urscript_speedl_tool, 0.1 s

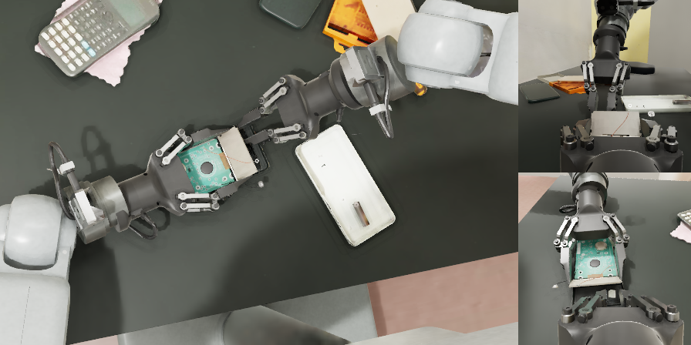R 110 841 181, -67 70 -25, -35 0 94, 20. L 101 830 150, 89 18 42, 43 -1 -90, 73. Camera 858, 16 98 15, 99 -16 0

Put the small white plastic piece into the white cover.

speedl(in_tool([-0.004, 0.000, 0.007, 0.00, 0.00, 0.00]), a=5) # right
rq_move(195) # right
speedl(in_tool([0.000, 0.000, 0.000, 0.00, 0.00, 0.00]), a=5) # left
rq_move(58) # left
